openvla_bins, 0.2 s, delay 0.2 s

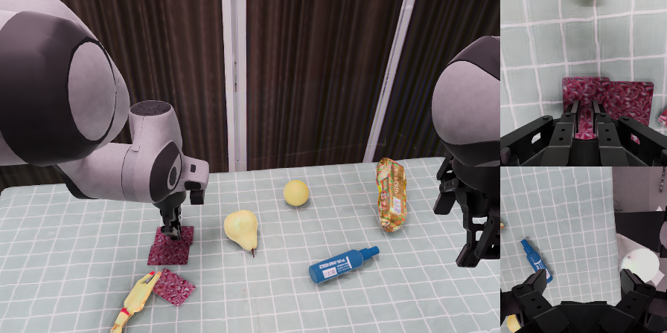R 275 92 545, -2 77 64, -3 64 -77, 85. L -168 144 905, 1 75 66, 2 66 -75, 14. Camera 718, 0 -76 -65

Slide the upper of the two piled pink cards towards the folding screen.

128 128 128 128 128 128 255 129 122 134 128 128 128 42
